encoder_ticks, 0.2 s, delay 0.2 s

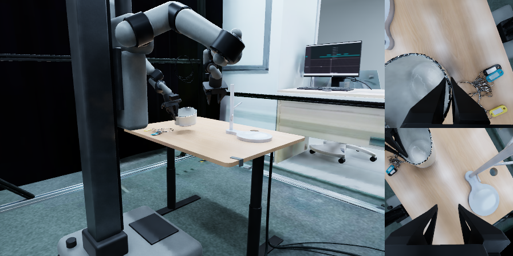R joints -24 63 -35 -145 44 69 -8, 372 -98 183, 29 35 -89, 85 -51 8, 44. L joints -67 56 -100 -100 7 -3 -29, 331 135 78, 3 -44 -90, -92 33 -19, 10. Camera -503 -929 316, 65 73 -21, 75 -67 0
1777,2762,1645,401,2547,2829,1958,44,1286,2689,912,909,2127,2013,1718,10

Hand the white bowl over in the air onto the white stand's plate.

1728,2761,1603,419,2554,2829,1959,45,1277,2636,899,800,2178,2173,1773,0
